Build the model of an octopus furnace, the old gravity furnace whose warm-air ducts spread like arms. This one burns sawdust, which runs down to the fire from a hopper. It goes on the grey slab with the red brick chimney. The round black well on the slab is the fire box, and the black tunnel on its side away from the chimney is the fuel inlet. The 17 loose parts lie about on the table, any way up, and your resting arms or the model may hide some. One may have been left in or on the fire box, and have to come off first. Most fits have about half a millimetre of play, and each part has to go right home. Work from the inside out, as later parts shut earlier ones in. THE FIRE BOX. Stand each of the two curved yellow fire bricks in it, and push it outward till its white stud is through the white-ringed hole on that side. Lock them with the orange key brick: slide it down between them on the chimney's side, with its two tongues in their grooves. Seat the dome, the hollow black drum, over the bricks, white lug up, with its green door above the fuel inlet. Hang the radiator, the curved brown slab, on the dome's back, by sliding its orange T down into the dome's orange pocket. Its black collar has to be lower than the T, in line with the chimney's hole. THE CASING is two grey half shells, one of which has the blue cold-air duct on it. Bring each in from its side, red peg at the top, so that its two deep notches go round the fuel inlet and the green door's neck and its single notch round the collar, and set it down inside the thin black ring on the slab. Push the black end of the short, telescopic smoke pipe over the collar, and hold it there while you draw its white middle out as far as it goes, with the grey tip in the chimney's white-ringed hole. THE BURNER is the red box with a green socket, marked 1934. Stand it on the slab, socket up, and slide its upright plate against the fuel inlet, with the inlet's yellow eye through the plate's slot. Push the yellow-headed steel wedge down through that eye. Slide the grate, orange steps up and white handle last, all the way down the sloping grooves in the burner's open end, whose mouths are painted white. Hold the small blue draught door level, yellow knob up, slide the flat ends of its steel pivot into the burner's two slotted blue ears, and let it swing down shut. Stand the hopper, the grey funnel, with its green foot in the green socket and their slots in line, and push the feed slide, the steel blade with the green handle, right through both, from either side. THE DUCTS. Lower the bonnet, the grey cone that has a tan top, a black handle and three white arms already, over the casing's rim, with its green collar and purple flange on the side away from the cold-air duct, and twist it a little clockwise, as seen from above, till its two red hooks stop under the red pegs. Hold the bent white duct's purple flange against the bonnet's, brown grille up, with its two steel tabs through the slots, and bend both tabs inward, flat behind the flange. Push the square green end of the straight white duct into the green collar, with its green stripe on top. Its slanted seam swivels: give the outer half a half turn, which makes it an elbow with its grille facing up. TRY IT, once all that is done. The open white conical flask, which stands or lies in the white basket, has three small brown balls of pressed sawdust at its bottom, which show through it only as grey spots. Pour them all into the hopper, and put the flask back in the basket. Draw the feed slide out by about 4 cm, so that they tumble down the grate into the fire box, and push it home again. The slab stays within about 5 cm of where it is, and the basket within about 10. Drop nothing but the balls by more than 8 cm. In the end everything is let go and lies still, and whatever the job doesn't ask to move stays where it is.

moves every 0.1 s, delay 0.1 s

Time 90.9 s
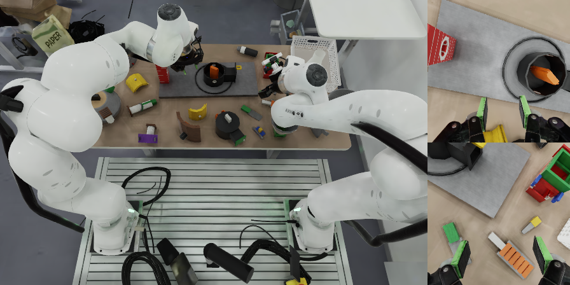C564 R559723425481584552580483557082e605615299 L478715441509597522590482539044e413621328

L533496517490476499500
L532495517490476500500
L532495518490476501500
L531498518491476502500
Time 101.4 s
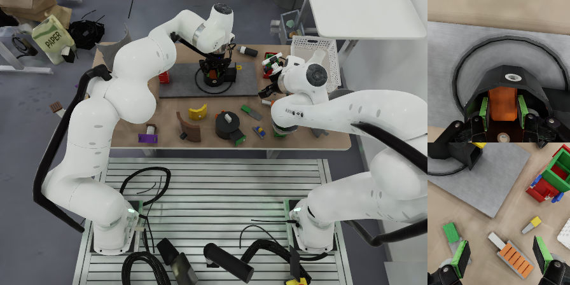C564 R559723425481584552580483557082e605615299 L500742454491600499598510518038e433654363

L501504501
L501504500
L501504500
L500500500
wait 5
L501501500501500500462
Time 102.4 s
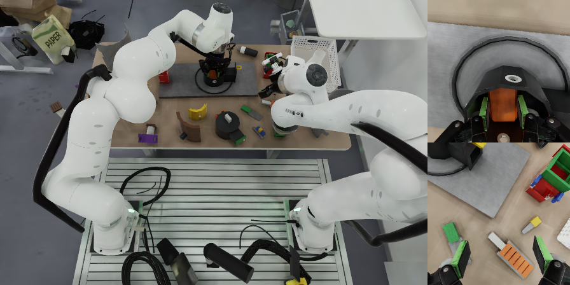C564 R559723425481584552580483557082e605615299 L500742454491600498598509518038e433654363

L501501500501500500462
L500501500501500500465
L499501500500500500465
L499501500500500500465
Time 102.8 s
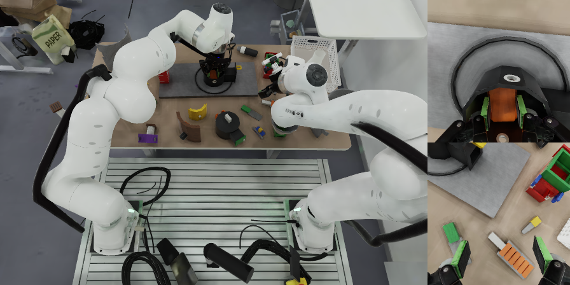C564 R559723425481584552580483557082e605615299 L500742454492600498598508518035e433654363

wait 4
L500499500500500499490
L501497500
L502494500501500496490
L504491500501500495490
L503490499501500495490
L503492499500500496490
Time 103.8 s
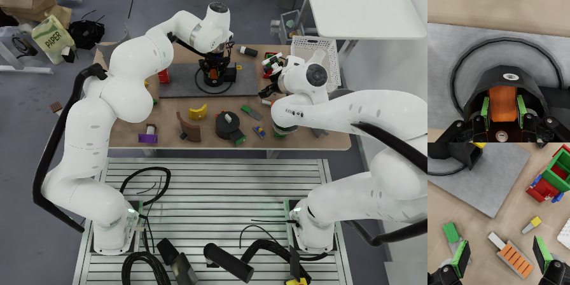C564 R559723425481584552580483557082e605615299 L501740454497600500598503519035e431651362

L504495500500501496490
L502496500
L501496500
L502496499
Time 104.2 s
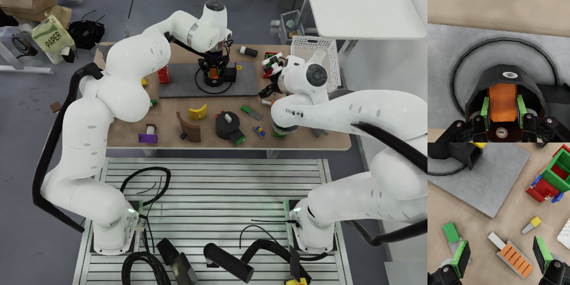C564 R559723425481584552580483557082e605615299 L501739454500600500598500518035e430650361

L502497499
L501498500
hold
hold
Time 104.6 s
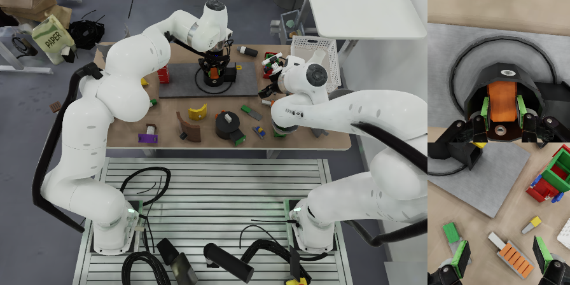C564 R559723425481584552580483557082e605615299 L502738454500600500598500518035e430650361

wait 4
L500493500
L500485500
L499477499
L498474498
L494475494
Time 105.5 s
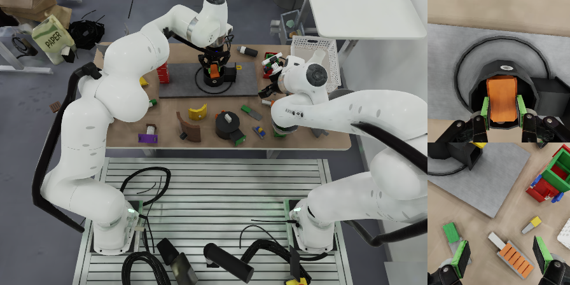C564 R559723425481584552580483557082e605615299 L501732454500600500598500518035e429648360

L490475490
L480477481
L472478475
L461484466
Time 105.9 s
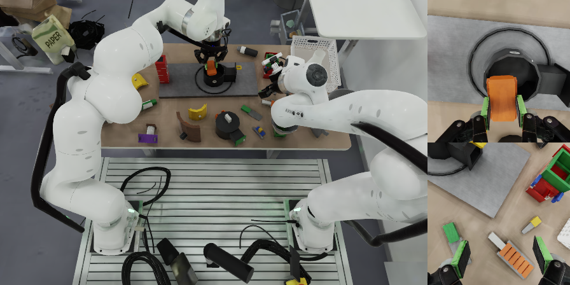C564 R559723425481584552580483557082e605615299 L496721449500600499598500518035e425640354

L456488462
L453498457
L453503457500500500490
L456518460
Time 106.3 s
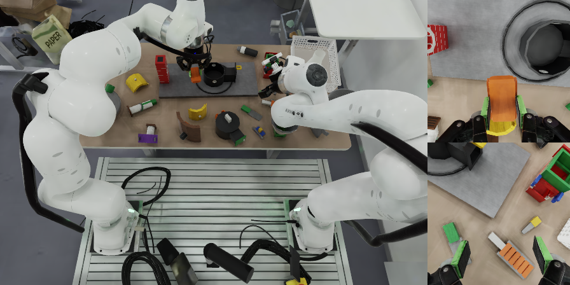C564 R559723425481584552580483557082e605615299 L479717433500600499598501518035e416625337

L458528464
L466541471
L472546475
L482543484
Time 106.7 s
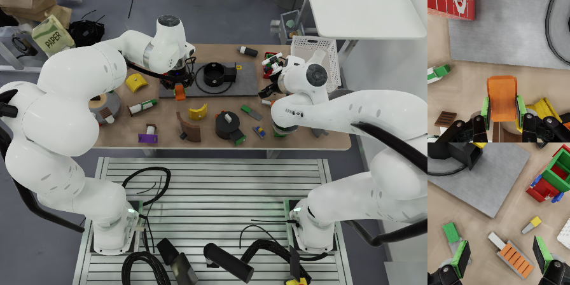C564 R559723425481584552580483557082e605615299 L464730419499600498598501518035e411619324

L486539489500499500490
L493526496
L497519500
L499508502
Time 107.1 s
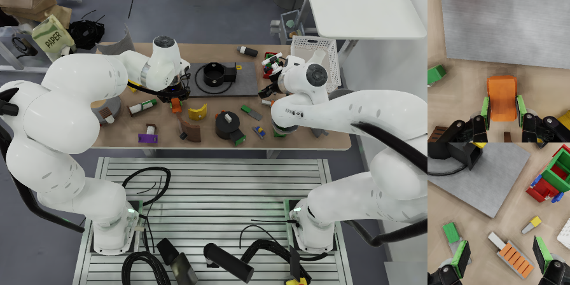C564 R559723425481584552580483557082e605615299 L459744414500600498598501518035e411619325

L498502500
hold
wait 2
L498502500501500501490
L498504500
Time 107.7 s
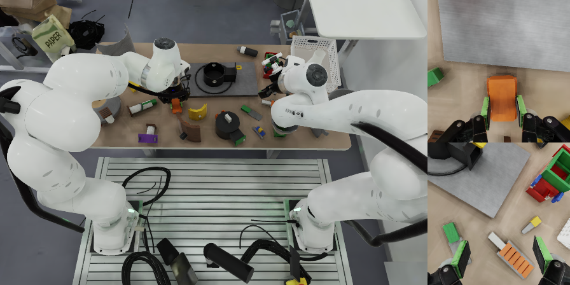C564 R559723425481584552580483557082e605615299 L459745414499600498598501518035e411619326

L499507500
L499508501
L500507501
L500504501
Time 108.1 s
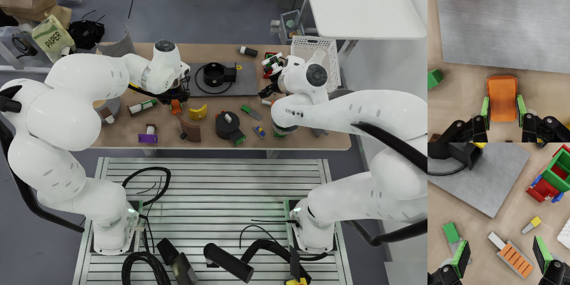C564 R559723425481584552580483557082e605615299 L459747414499600499598501518035e411620326

L500500500
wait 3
L500500500500500500524
L500500500500500500524
L500500500500500500524
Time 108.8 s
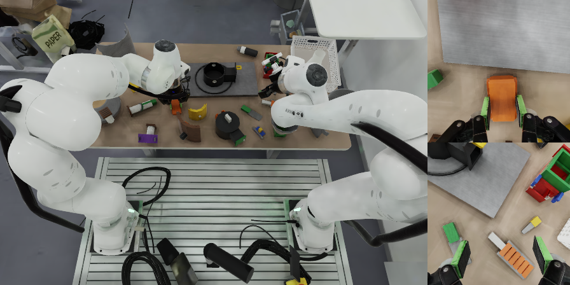C564 R559723425481584552580483557082e605615299 L459747414499600499598502518038e411620326

L500500500500500500517
L500490500500500500508
L500481500
L489473505501506499523
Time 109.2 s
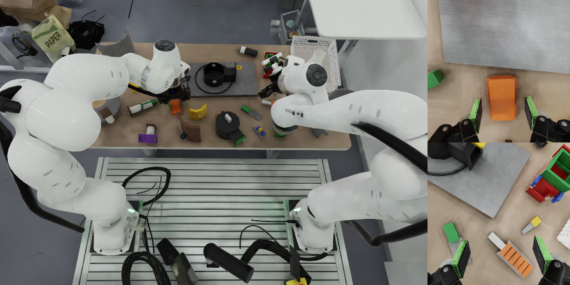C564 R559723425481584552580483557082e605615299 L459745415499600499598501518059e411619325

L479472510501512497523
L468481515502516496521
L466488515502518496511
L467496515503519496500
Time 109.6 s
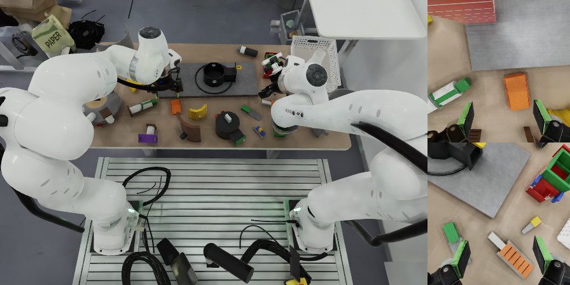C564 R559723425481584552580483557082e605615299 L449735419502600502600498500081e408617319

L466497517504519496500
L465498517504518497500
L466498516504518497500
L467499517505518497500
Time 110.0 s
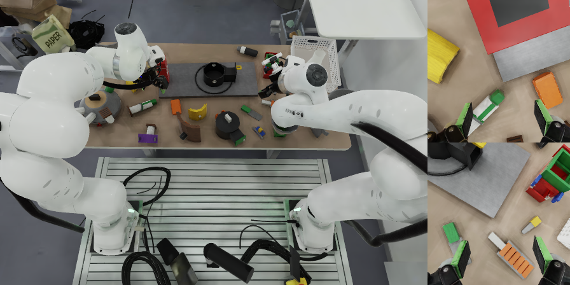C564 R559723425481584552580483557082e605615299 L434734426508600506596494472082e405617318

L467500517505518497500
L467502516505518497500
L467501517505518497500
L467501518505517498500
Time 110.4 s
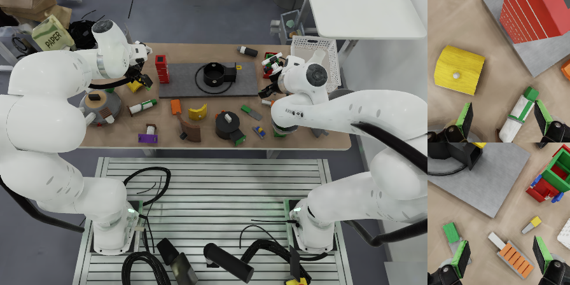C564 R559723425481584552580483557082e605615299 L420733433513599511585494447082e403617320

L467501518505517498500
L469503519506517498500
L468505519506517498500
L482514514504512499500
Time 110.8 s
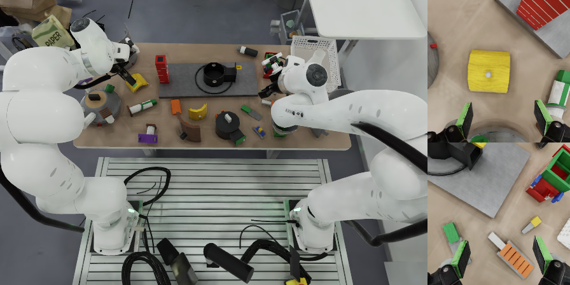C564 R559723425481584552580483557082e605615299 L406734439518597515569498427082e400618324

L494521511502506499500
L503517506
L501505503
L500497500
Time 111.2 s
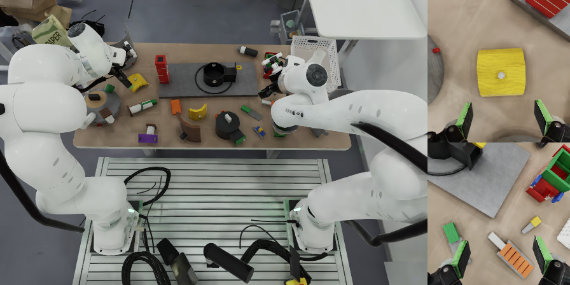C564 R559723425481584552580483557082e605615299 L403740443520597516562500422082e400620329

hold
hold
hold
hold
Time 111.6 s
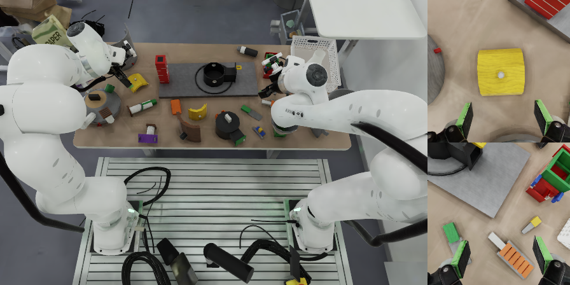C564 R559723425481584552580483557082e605615299 L403740443521597516562500422082e400620329

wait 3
L502508502
L504516504
L505521505
L505519504
L504513503
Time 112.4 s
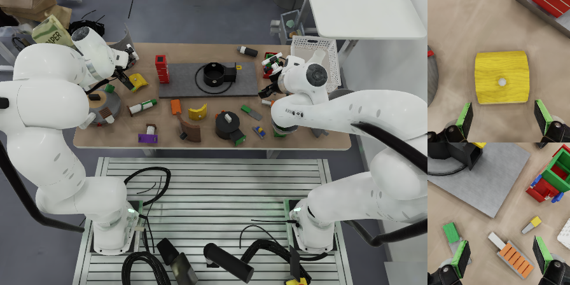C564 R559723425481584552580483557082e605615299 L404746444521597516562500422082e400622333

L503511502
L501506502
L501503501
L501500500500500500460
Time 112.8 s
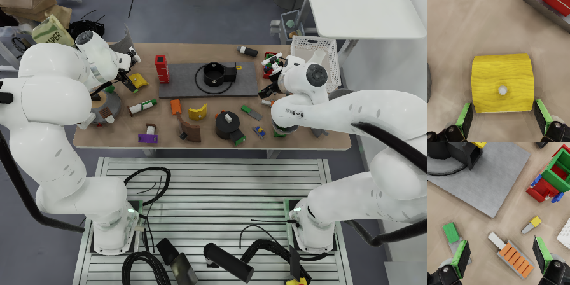C564 R559723425481584552580483557082e605615299 L405750445521597516562500422082e400623336

L501501500500500500460
L501501500500500500460
L500501500500500500460
L500501500500500500460
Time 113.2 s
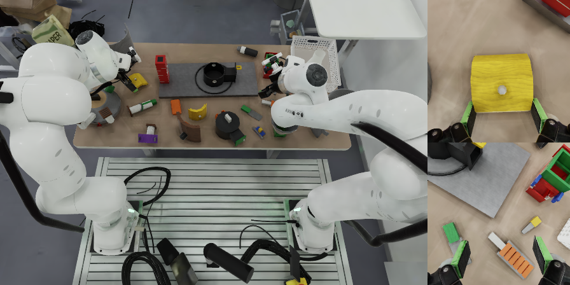C564 R559723425481584552580483557082e605615299 L405750445521597516562500422074e400623336

L500501500500500500460
R499483500501494498460 L500495500
R499465500503489495460 L500489500
R489453494504483493460 L500477499
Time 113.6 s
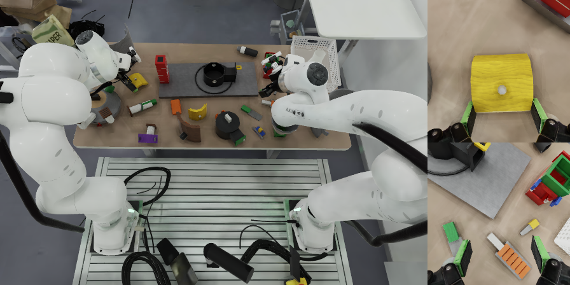C564 R559719425480583552576480561074e606615297 L405750445521596516562500422074e400623336

R479457488504478491463 L499469497
R468462486505476490473 L499461497
R467462487506477490483 L499457498
R464463485507478490492 L501447498
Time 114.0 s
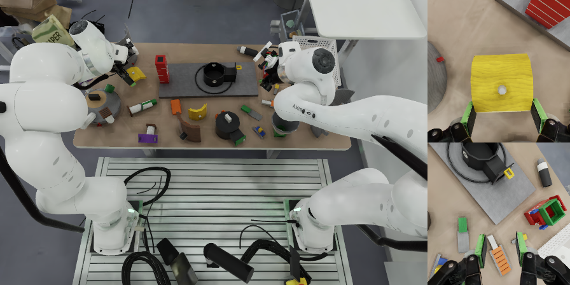C564 R549701421474582552550465580036e613617288 L405737445521596517562500422074e400620329

R463464483507477490500 L502440496498500500490
R463463484507477490500 L515441491495502498490
R464463484507478490500 L526447487493503497490
R464463485508478490500 L541463483490504495490
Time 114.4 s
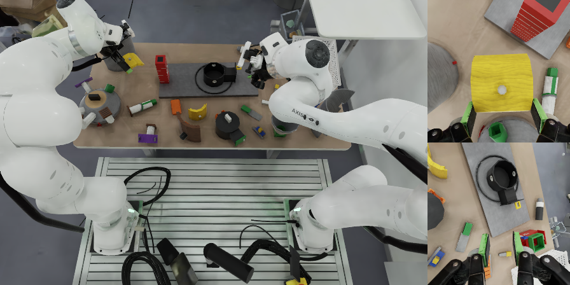C564 R533685414468580551515451586032e618618284 L410714443523596512560496420074e400617321

R464464485508478490500 L548473480488505494490
R463464485509478490500 L551483479487505493490
R463463485509478490500 L549485482488504493490
R472484496506486494500 L551486480487505493490
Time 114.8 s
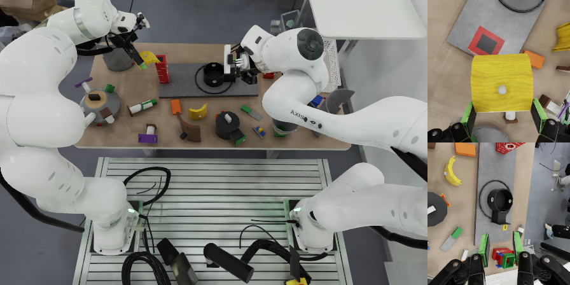C564 R517669407462577551479439577032e620618286 L430704436533594495553477419074e402618322

R482505507502494497500 L553484478487505493490
R493512511 L556483479487506493490
R496503504 L555484479487506492490
R501496498 L555484479486505492490
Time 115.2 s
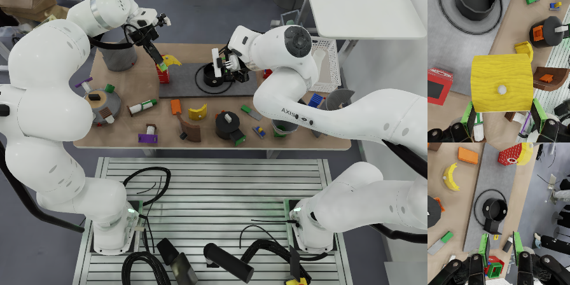C564 R510669408461577550470438572032e617617290 L454698427542587475542457420074e405620328

R502499498 L555484479486505493490
L555483478487505493490
L555483478487505492490
L554483479487505492490
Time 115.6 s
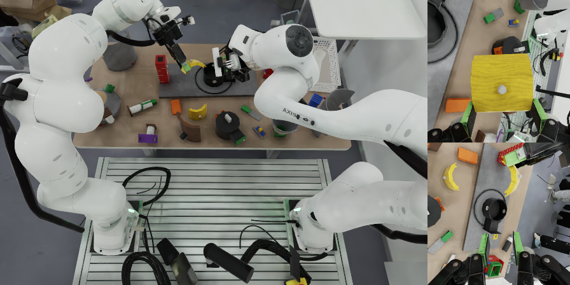C564 R511669407461577550469438572032e617617290 L478692419550575456530437428074e409624337

L555483479486506492490
L544486484489504494490
L531490489492503496490
L511493495497501498490
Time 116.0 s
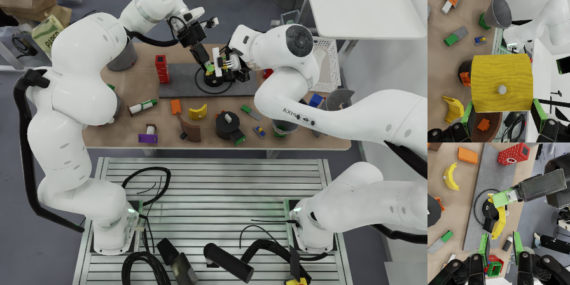C564 R511669407461577550469438572032e618617290 L499687411554560441517423438074e413629346

L502495498
L497498500
L497498499
L498498498
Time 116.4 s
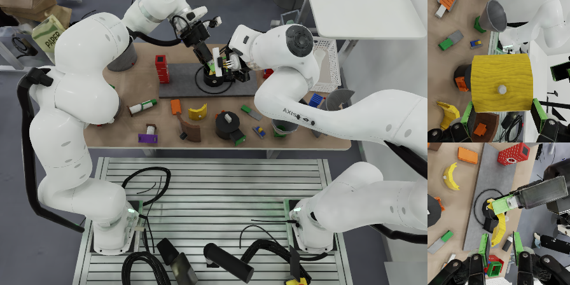C564 R511669407461577550469438572032e618617290 L501686411555558440515422439074e414630347

L498498498
L499499498
hold
hold
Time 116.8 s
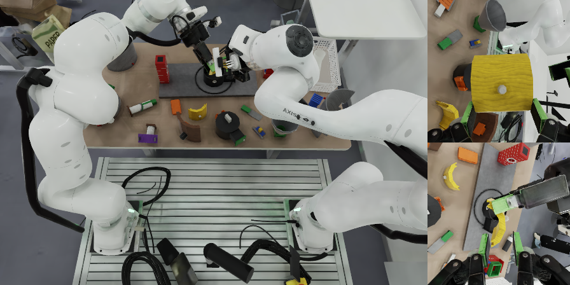C564 R511669407461577550469438572032e617617290 L501686411554558439515422439074e414630346

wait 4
R496506505
R492513509
R489517513
R490516514
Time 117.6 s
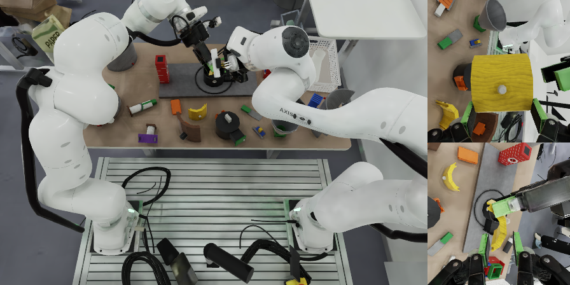C564 R509672409461577550469438572032e616616292 L501686410554558439516422439074e414630346

R493510511
R495508508
R496505505
R498503504
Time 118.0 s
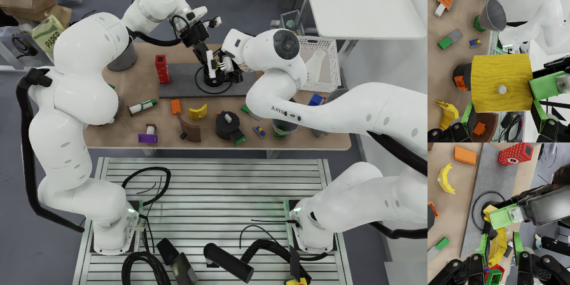C564 R506677412461577550469438572032e612615296 L501686410554558439516422439074e414630346

R499501503501500500468
R499500502501500500468
R499500501500500500472
R499500501500500500482
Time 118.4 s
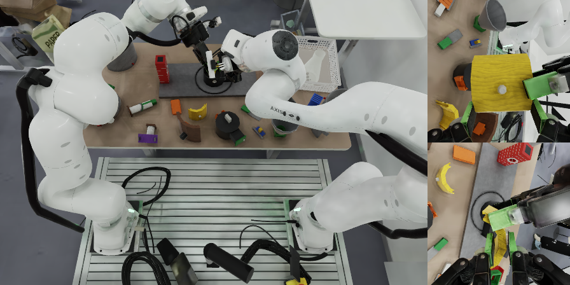C564 R506677413461577550469437572016e611615296 L501686410554558439516422439074e414630346

R499501501500500500488
R499501501500500500488
R500501501500500500488
hold
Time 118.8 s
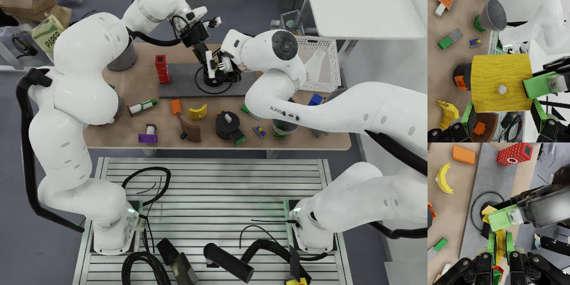C564 R506677413461577550469437572013e611615296 L501686411554558439516422439074e414630346

hold
L500500500500500500514
L500500500500500500508
L500499500500500500508
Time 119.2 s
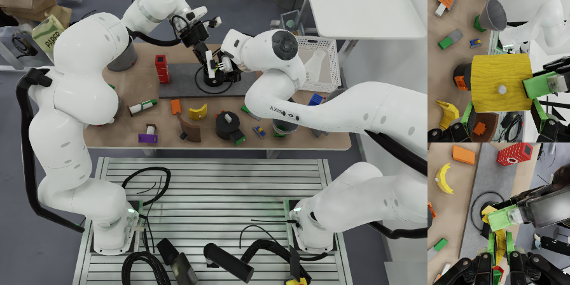C564 R506677413461577550469438572012e611615296 L501686411554558439516422439079e414630346

hold
R499497499 L496496505
R500498499 L493493509
L487488514
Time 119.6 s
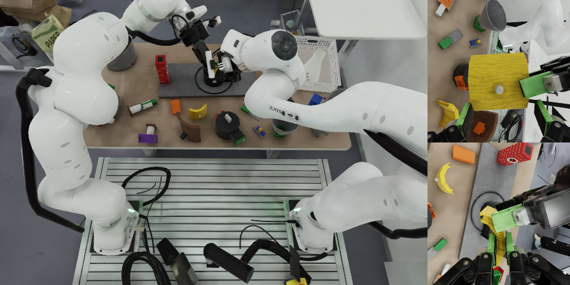C564 R506677413461577550469437572012e611615296 L500685411554558440516422439082e414630347

L484488516501500501500
L473489517506498503500
L465492515511496505500
R501507513493502500490 L452495511517494507500
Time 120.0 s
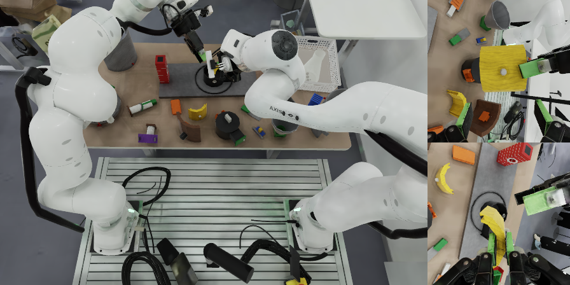C564 R506677413461577550469437572012e610615297 L491680418554563444519426435082e412630346

R501514527487505501490 L446499509521493509500
R496523545482506501490 L442502509523492509500
R491530551481507501490 L442502509523492509500
R491533552480507500490 L441503510523492510500
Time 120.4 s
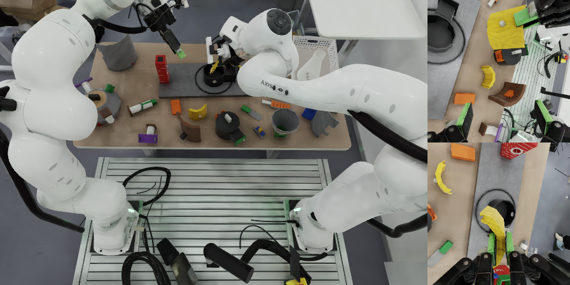C564 R506685425464585537476453585012e602616309 L469678422549583472535452420082e406620327

R492531553480508499490 L441502509523492510500
R493527548481508499490 L442502510523492510500
R493526547483507498490 L441503510523492510500
R494524541485506498490 L453502508518493508500
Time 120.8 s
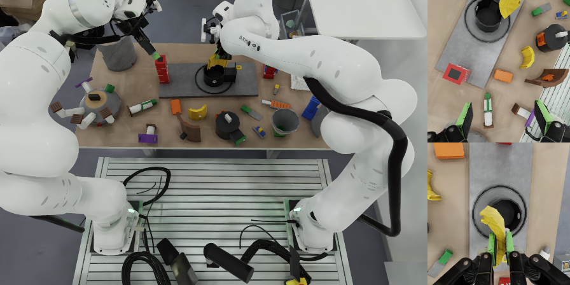C564 R503699445469594516487479597012e585624332 L444677426537593506550486415082e403615304

R494523538486506497490 L466502505513495506500
R495523531489506498490 L485502504506498503500
R496525526491505498490 L495501502
R497521514495502499490
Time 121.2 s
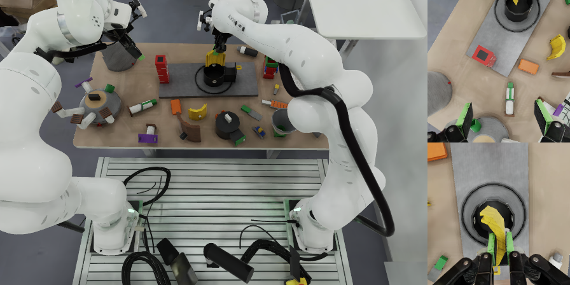C564 R502710459473596501495497600012e574639350 L432677428529593523556503417082e402615293

R498515505
R499506499
R500502499
hold
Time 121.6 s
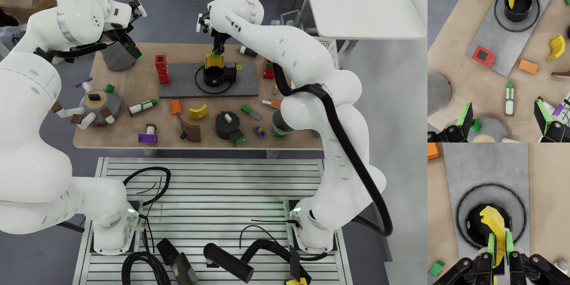C564 R501715461474596498496501600012e572645355 L432677428529593523556503417082e402615293

hold
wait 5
R500502501499503499490
R499503501499505498490
R499502501499504498490
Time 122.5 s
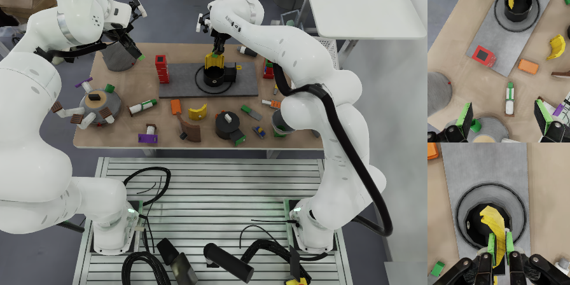C564 R501716462474597499499501600012e572645355 L432677428529593522555503417082e402615293

hold
hold
hold
hold
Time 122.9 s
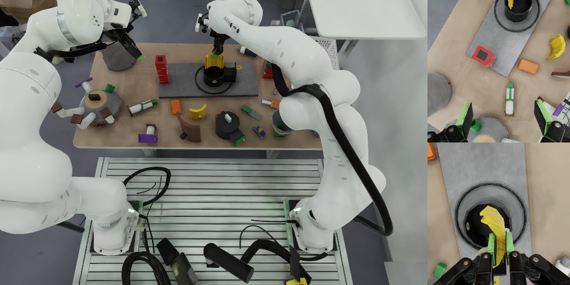C564 R501716462475597499501501600012e572645355 L432677428529593522555503417082e402615293

hold
hold
R500505500
R501510500
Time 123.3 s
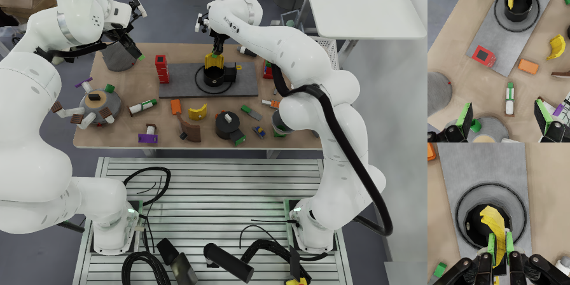C564 R501716462475597499501502600012e571646356 L432677428529593522555503417082e402615293

R500520500
R499525500
R498527500
R499524500
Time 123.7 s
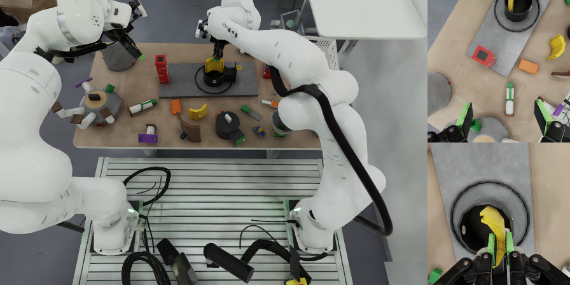C564 R501726462476597498501502600012e571647356 L432677428529593522555503417082e402615293

R500514500
R500507500
R499501501
R499501502
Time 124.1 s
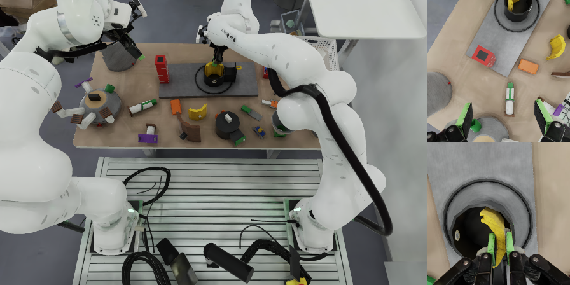C564 R501730462476597499501502600012e570647357 L432677428529593522555503417082e402615293

R499501505501499500490
R499500508
R499500508502500500490
R500500506503500500490
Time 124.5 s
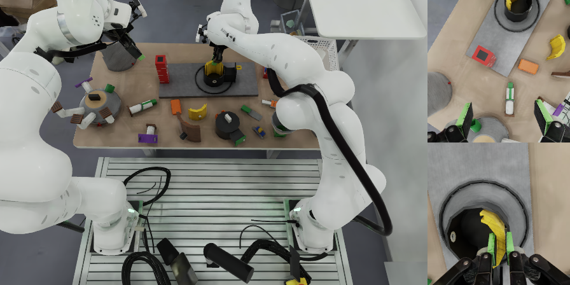C564 R501730464476597500501501600012e570649357 L432677428529593522555503417082e402615293

R500500503
R500500503
R500500502
R500500502
